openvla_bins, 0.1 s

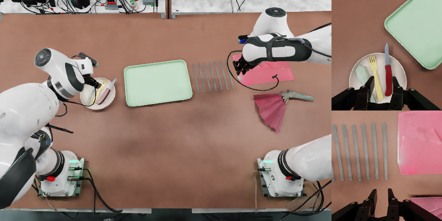R 385 -196 1011, 1 43 90, 99 -13 5, 25. L -353 -138 1001, 17 11 98, 82 54 -20, 39. Camera 1028, -1 -36 -93

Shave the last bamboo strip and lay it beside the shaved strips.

128 128 129 129 128 128 70 128 128 128 128 128 128 109
